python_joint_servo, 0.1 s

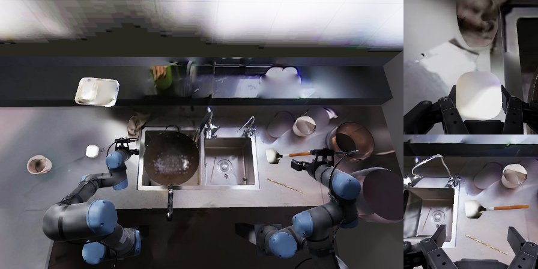R joints -73 -54 -113 -77 82 15, 371 -517 413, 47 0 -88, -2 -100 -1, 88. L joints -83 -108 -133 -5 87 6, 534 373 26, 41 0 -91, 0 -100 0, 61. Camera 169 -23 1413, 32 -4 -95, -2 -100 3
right.servo_j([-1.281, -0.937, -1.966, -1.337, 1.434, 0.261])
right.gripper.move(0.088)
left.servo_j([-1.444, -1.888, -2.321, -0.085, 1.524, 0.102])
left.gripper.move(0.061)

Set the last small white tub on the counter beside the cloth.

left.servo_j([-1.443, -1.903, -2.327, -0.064, 1.523, 0.103])
left.gripper.move(0.077)
